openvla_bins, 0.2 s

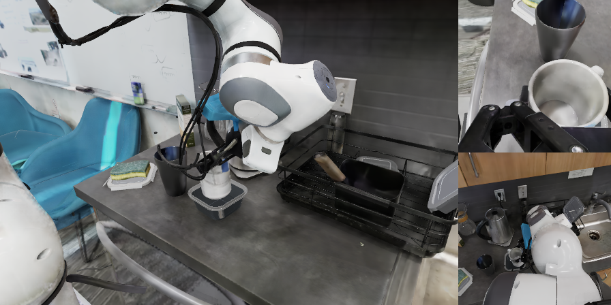R -40 23 709, -55 38 74, 64 -37 67, 77. Camera 506, -5 -89 -46

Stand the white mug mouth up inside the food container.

128 128 129 129 127 128 104
